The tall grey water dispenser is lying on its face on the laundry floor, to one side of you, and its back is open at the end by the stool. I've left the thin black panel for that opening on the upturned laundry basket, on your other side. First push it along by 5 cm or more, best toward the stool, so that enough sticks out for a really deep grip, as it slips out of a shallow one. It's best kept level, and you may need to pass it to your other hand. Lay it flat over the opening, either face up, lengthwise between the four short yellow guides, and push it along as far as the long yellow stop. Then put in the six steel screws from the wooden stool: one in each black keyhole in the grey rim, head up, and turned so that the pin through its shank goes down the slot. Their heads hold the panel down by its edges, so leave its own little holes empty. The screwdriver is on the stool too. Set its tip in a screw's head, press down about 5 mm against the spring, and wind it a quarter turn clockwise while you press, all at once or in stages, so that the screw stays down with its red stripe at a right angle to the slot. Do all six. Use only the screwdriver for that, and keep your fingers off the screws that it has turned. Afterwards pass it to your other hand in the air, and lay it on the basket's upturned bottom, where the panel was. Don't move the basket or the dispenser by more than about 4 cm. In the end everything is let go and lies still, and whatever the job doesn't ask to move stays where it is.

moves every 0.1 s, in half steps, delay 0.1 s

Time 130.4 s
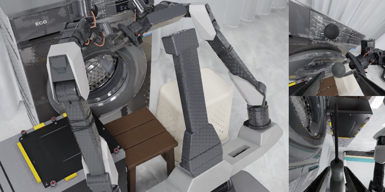C542 R467688526421535449557508418024 L464673518517560578590459511058

L507522525
L504516515498502500460
L503510506498502502460
L500504502500500502460
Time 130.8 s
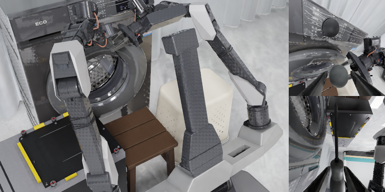C542 R467688526421535449557508418024 L465677523518560578591459511039

L500502502500500500469
L500500502500502500469
L500500502500502500469
hold
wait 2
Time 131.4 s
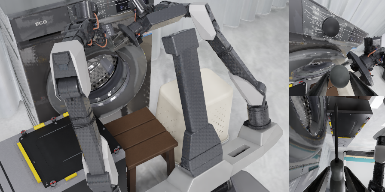C542 R467688526421535449556508418024 L465677523518560578591459511033

hold
R500500500500500500528
R500500500500500500528
R500500500500500498523
